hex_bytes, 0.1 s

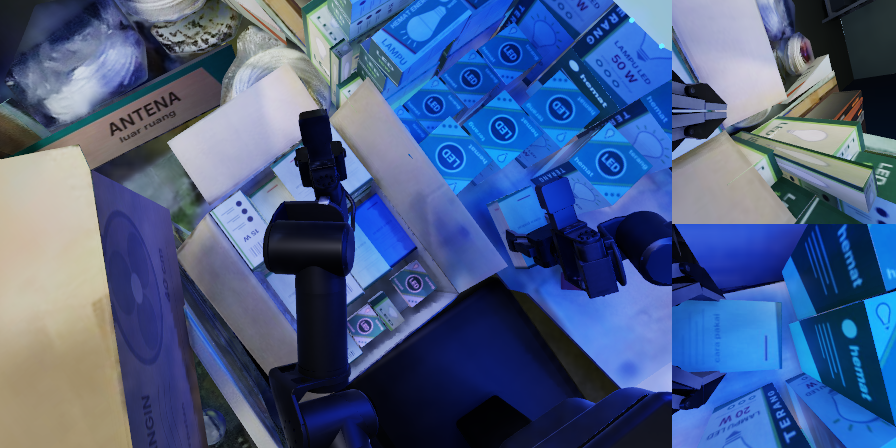R 361 1059 91, -15 93 33, 92 1 40, 66. L -34 1020 260, -13 69 71, 98 -1 19, 2. Camera 1175, 0 100 9, 100 0 0

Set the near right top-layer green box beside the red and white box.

7BE7FF8AE7EE7DB7FC6B18128148867FE7F5817FAD
